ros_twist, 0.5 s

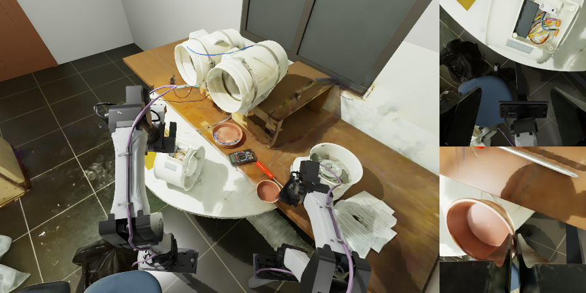R 240 -205 70, 46 10 -88, -48 -80 -35, 5. L 274 254 281, 46 0 -89, 2 -100 2, 87. Camera -120 34 827, 62 2 -78, 6 -100 2

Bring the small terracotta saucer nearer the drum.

right_twist: {linear: {x: 0.033, y: 0.116, z: -0.032}, angular: {x: 0.00, y: 0.00, z: 0.53}}
right_gripper: {position: 0.000}
left_twist: {linear: {x: 0.000, y: 0.000, z: 0.000}, angular: {x: 0.00, y: 0.00, z: 0.00}}
left_gripper: {position: 0.087}
